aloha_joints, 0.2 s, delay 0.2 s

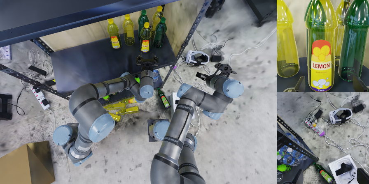R joints -120 -62 -130 -50 100 -1, 302 -578 840, 48 -8 -87, -41 -90 -14, 87. L joints -141 -126 -100 26 134 -17, 503 -234 816, 96 -9 -25, -8 -100 3, 80. Camera 3 -151 1677, 26 -1 -97, -4 -100 0
[-2.467, -2.205, -1.754, 0.461, 2.344, -0.290, 0.91, -2.090, -1.081, -2.267, -0.877, 1.738, -0.011, 1.00]

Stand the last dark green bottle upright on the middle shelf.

[-2.613, -2.179, -1.854, 0.133, 2.298, -0.761, 0.93, -2.090, -1.081, -2.267, -0.877, 1.738, -0.011, 1.00]
